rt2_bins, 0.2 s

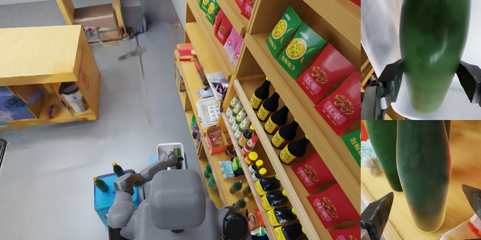R 174 -430 100, 80 -42 -42, -46 -89 0, 88. L 555 -16 17, 39 -19 -90, -6 97 -23, 60. Camera -122 7 1573, 56 -3 -82, -3 -100 2

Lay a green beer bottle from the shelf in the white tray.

0 132 126 125 126 126 128 0 128 127 127 128 128 128 135
